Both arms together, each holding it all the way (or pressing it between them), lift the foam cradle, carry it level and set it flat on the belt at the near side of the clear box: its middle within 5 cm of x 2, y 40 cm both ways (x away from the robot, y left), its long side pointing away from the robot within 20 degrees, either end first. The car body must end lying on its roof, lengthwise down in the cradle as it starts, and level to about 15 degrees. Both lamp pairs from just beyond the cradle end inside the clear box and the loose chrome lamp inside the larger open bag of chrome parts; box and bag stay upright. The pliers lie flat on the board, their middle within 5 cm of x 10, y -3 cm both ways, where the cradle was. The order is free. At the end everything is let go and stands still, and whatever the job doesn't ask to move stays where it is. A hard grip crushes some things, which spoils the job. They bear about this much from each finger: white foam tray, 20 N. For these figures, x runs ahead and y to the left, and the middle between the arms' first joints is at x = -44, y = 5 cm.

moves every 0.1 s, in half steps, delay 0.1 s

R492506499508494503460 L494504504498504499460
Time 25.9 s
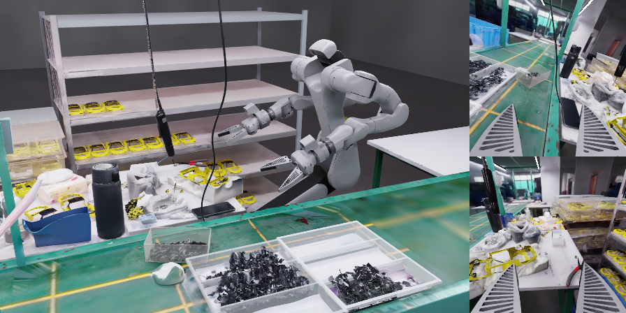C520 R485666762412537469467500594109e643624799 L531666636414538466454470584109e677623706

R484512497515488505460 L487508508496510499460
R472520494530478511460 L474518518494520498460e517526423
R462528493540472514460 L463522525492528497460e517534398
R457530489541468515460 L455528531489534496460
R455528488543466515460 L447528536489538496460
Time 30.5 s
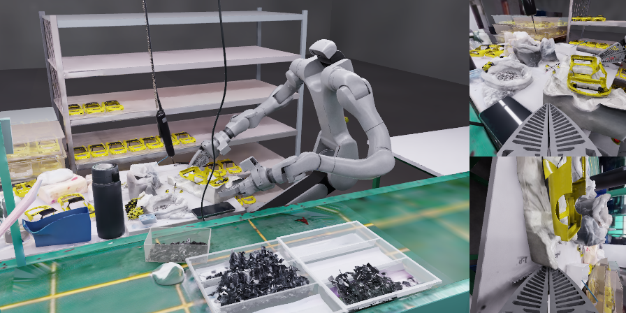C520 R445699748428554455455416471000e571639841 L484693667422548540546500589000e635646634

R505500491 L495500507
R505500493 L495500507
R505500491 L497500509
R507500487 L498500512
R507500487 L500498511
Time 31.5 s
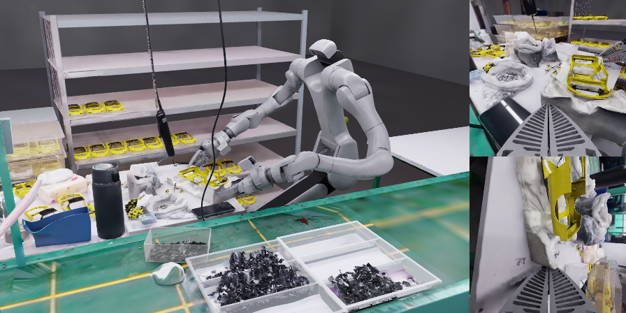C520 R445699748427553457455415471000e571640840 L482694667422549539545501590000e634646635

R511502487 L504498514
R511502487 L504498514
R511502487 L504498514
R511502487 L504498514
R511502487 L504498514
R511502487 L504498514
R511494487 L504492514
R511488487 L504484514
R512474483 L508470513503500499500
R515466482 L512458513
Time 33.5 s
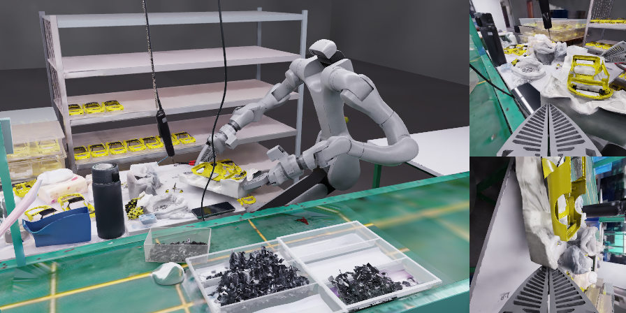C520 R457688729437554445460416463000e566638841 L509683657416550522525501597000e665636651

R541496432498480499500 L558490497504490501500
R542494428498480499500 L565492496504490501500
R539494425498478499500 L565494496504490501500
R540492419497478501500 L566494494503488503500
R534490427497480501500 L556492497503488503500
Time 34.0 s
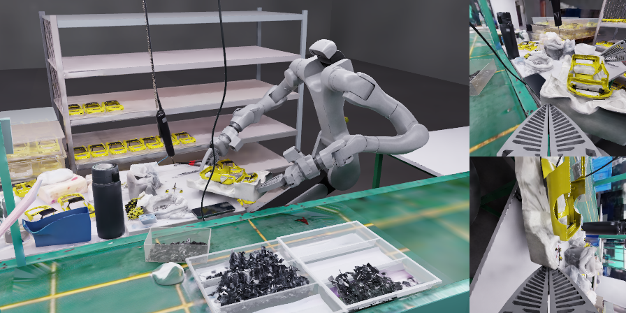C520 R464688715445555437465416458000e562641838 L525683650414550511513501599000e679627665

R533490425498480499500 L553490493504488501500
R535494419498478499500 L555488488504488501500
R531490424497480501500 L548490490503488503500
R527488425497482501500 L544490490503488503500
R531492420498480499500 L544490484503486503500
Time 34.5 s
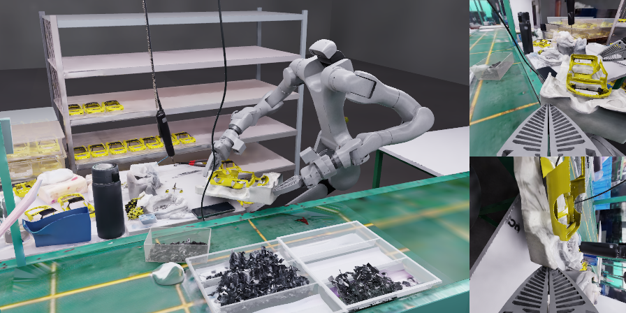C520 R469688700453555430471416454000e556646830 L539683644413550500500500600000e687614679

R528490421498480499500 L540490484501488503500
R526488420498480499500 L536490483501488503500
R528490416498480499500 L536490481501486503500
R526490420497480501500 L534490482503486503500
R522490419496480501500 L528490482503486503500
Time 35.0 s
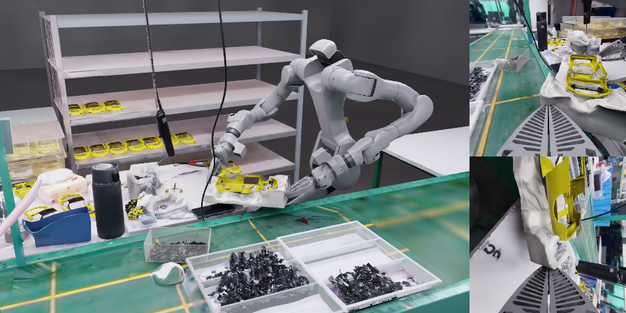C520 R473688682464555425478416450000e548652818 L550683638414550488487500599000e690606690

R523492417498480499500 L526490480501486504500
R522490419498482499500 L524490479501488504500
R521488416498482499500 L521492478501488503500e504472506
R521490416498480499500 L517490476501486503500e507474498
R519488416497480501500 L515492482501488503500
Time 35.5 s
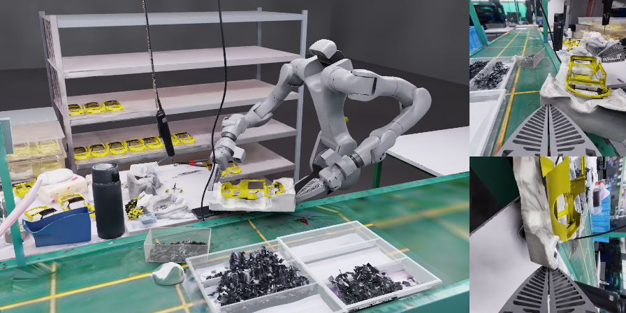C520 R475689664474555420484416447000e540654805 L557683630416550477473500596000e690601696

R518488443498488499500 L505492491501494503500
R518488443498488499500 L501492490501492503500
R521496429498482499500 L504490482501488504500e503490497
R521492416498480499500 L505490479501488504500e505488493
R519486441496486499500 L500490489501494503500
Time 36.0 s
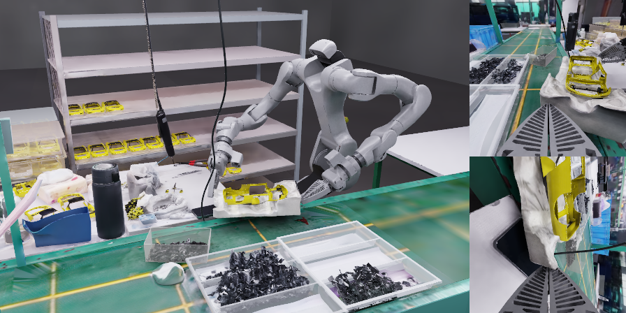C520 R476689649483555419490417445000e533653791 L561683624419549468463500593000e690598697

R520484439496486499500 L496492488501494503500
R522494427499484497500 L497492480499490502500
R522488414496482499500 L498490476499488502500
R521486440496486499500 L491490488501492504500e503498484
R521494442496486499500 L489498488501492504500e504504478
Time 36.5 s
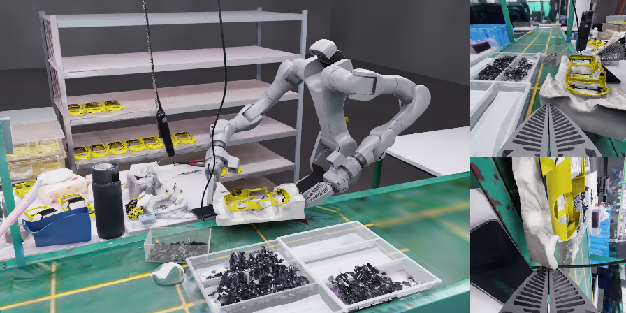C520 R475689633490555417495416445000e526648775 L563683618423550459454501589000e690600697

R519504428499484497500 L489504483501492503500
R518502430499484497500 L489504483501492503500
R517504434496484499500 L486512485501494504500
R519516441496484499500 L486520485501494504500
R520512456498488499500 L484514490501496504500e498522480
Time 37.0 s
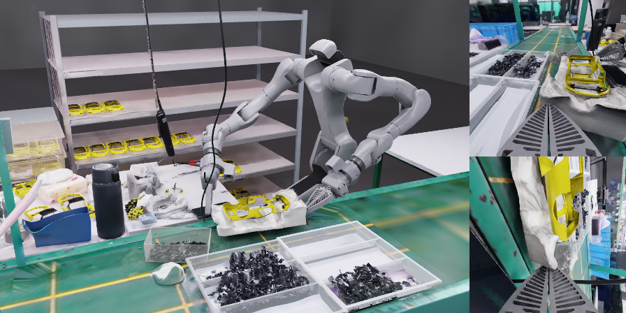C520 R475694621498555416499416445000e522642763 L563688613427550454447501585000e689604695

R520512469498492499500 L484514497e499518478
R521518476498492499500 L485516501501500504500
R524518479498492499500 L485514499
R525506483498494499500 L484502498
R525506490499494497500 L484500503
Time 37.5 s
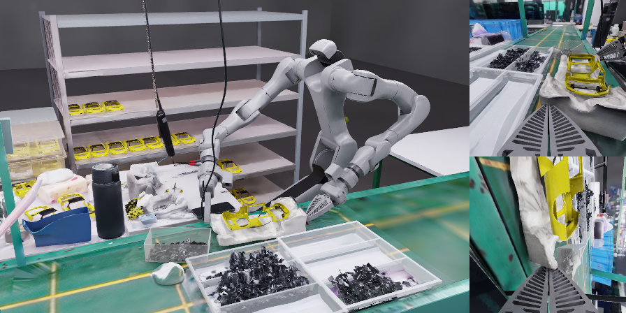C520 R474698616499554416501416446000e522638754 L563694611428550452445500584000e688609693

R524510492499494497500 L485502505
R526510492499494497500 L485502505
R526508492 L483500505
R526506492498494499500 L483498505
R526506492498494499500 L485500505
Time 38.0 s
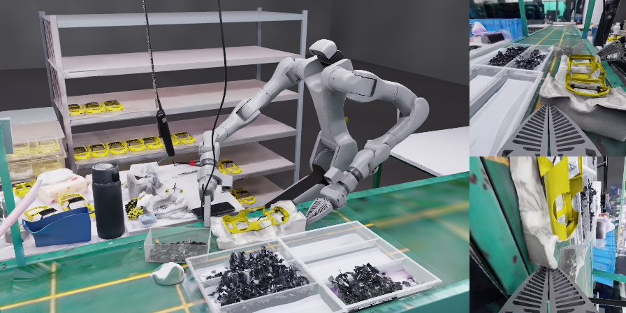C520 R474702616499554416501416446000e522637752 L562697611428550452445500584000e688611692

R528508493499494497500 L488504509
R528506493499494497500 L490504509
R530502494499494497500 L490502509
R530502494501494498500 L492502510
R527500495501494498500 L494500511
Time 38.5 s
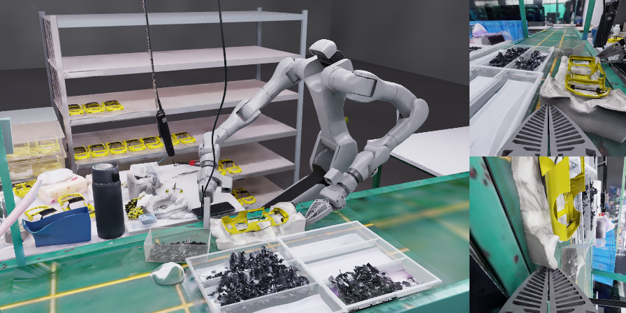C520 R474703616499554416501416446000e523637751 L562697610427548452445500583000e687612692

R527500495499494497500 L496500511
R527500495499494497500 L496500511
R527502495501494498500 L494502511
R527502495501494498500 L495500509
R527500497501494498500 L495500509
R527500497499494497500 L495500509
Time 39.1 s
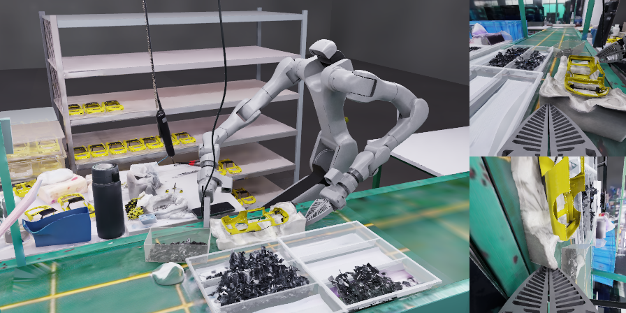C520 R474703616499554416501416446000e523637751 L562697610427548452445500584000e687612692

R527502497499494497500 L493500508
R527502497501494498500 L493500508
R527502497501494498500 L495500509
R520500497501494498500 L501500509
R514500496501494498500 L510500508
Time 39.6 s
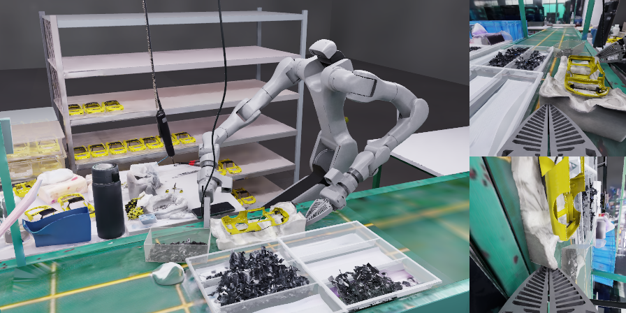C520 R474703616500554416501416446000e523636750 L562697611427548452445500584000e688611692

R508500496 L519498507
R497498497 L525498502
R490492499 L524494498
R490486499 L520488498
R496490499 L510490501
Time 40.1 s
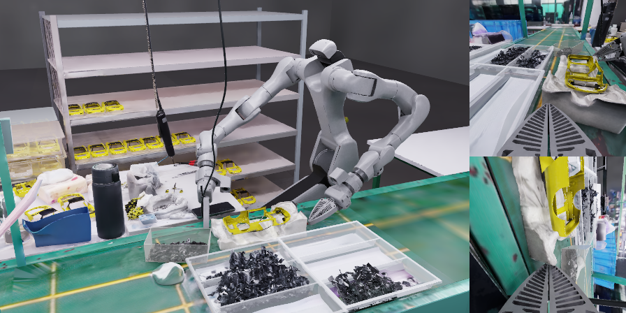C520 R473702615502555416502416446000e522632747 L567696611426549453446500584000e689607693

R503494499 L504494501e505488491
R504498499 L499496502e503492491
hold
hold
hold
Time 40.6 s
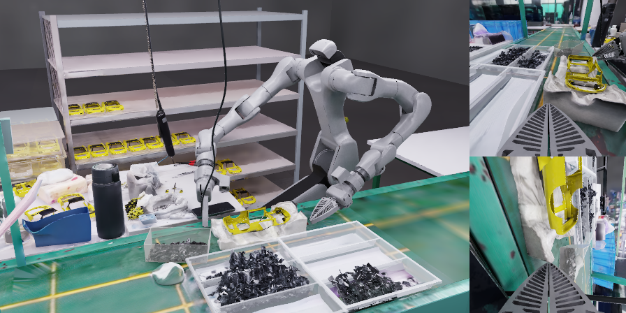C520 R473701615502554416502416446000e521633749 L568696611426549453446499584000e690605693

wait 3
R498482523498500499540 L500482500500498500522
R499466544498500499540 L502462501500498500522
R488452583500502500536 L504434501501500498515
R486440605502502501514 L508416501
R485456603500512489506 L486418514499506497500
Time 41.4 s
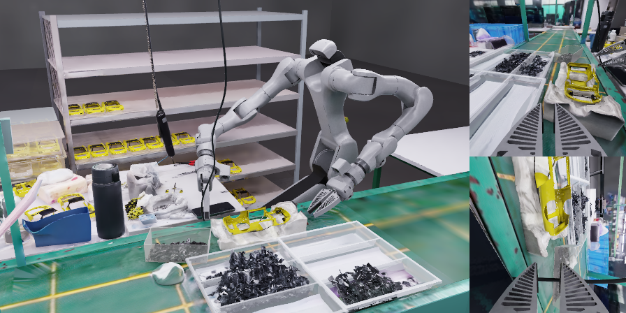C520 R473689628503553415503415447046e520640764 L568683611426548453446499584021e691599693

R487476591497524478500 L466428524499512497500
R489496579496532469500 L435458534501520498500
R492504571494534462500 L414486544501526498500
R495510568493536459500 L403494546500530500500
R495510568495536460500 L399494545500530500500
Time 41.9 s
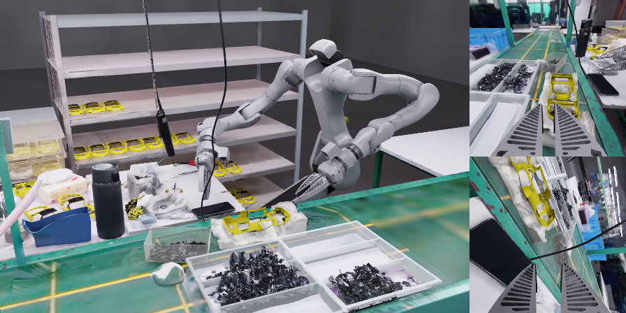C520 R469682647494548412467416456047e528650784 L552674619420549466461500592021e691598683

R497510567495536460500 L397492546500530500500
R496508566493536459500 L397490546497528501500
R497510567493536459500 L399490545497528501500
R497510567495536460500 L401492546500530500500
R500508566493536459500 L401492541498530499500
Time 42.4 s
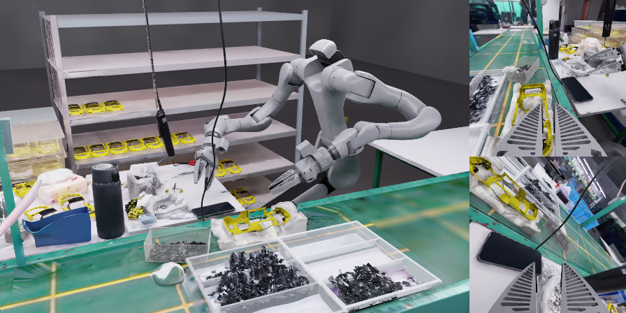C520 R466681664481545413426435482047e543658795 L525673632414550490487499599021e680616657

R501506564493536459500 L401490541497528501500
R501508562494536457500 L401492546497528501500
R499504561492536457500 L403492546497528501500
R499504561491534459500 L407494548498516499500
R501504562493534459500 L409496548498502499500
